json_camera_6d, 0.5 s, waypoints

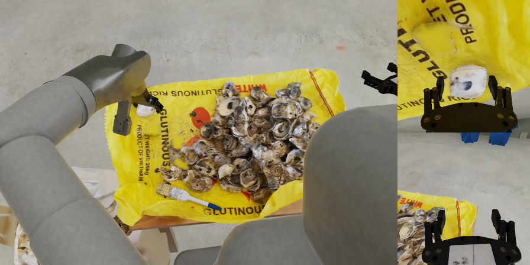R 455 -151 731, -31 -63 71, 94 -29 15, 70. L -162 -82 913, 5 30 95, -96 -25 13, 68. Camera 782, 0 -52 -86
{"right": {"position": [0.455, -0.151, 0.731], "rotation": [-0.109, -0.720, -0.685, 0.945, -0.290, 0.154], "gripper": 0.070}, "left": {"position": [-0.162, -0.082, 0.913], "rotation": [-0.280, 0.920, -0.276, -0.959, -0.252, 0.132], "gripper": 0.068}}

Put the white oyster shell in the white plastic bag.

{"right": {"position": [0.455, -0.151, 0.731], "rotation": [-0.109, -0.720, -0.685, 0.945, -0.290, 0.154], "gripper": 0.070}, "left": {"position": [-0.163, -0.081, 0.916], "rotation": [-0.285, 0.918, -0.277, -0.957, -0.259, 0.128], "gripper": 0.070}}
